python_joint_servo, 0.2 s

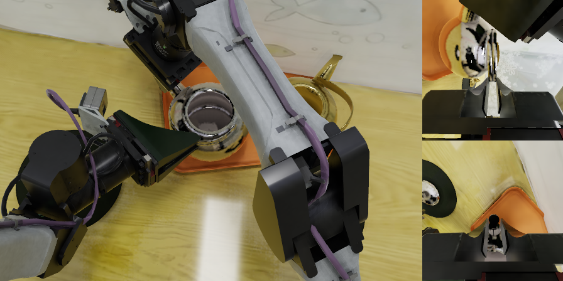R joints 32 143 139 -64 -16 -19, 440 82 93, 16 42 -90, 82 -56 -11, 24. L joints -14 93 19 62 29 -85, 323 32 126, 71 -67 -19, 15 -12 98, 14. Camera 100 -23 699, 37 4 -93, 10 -100 0
right.servo_j([0.552, 2.504, 2.422, -1.116, -0.271, -0.339])
right.gripper.move(0.024)
left.servo_j([-0.252, 1.631, 0.338, 1.075, 0.498, -1.482])
left.gripper.move(0.014)

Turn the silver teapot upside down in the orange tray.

right.servo_j([0.548, 2.421, 2.429, -1.253, -0.199, -0.209])
right.gripper.move(0.000)
left.servo_j([-0.228, 1.435, 0.362, 0.825, 0.669, -1.329])
left.gripper.move(0.000)
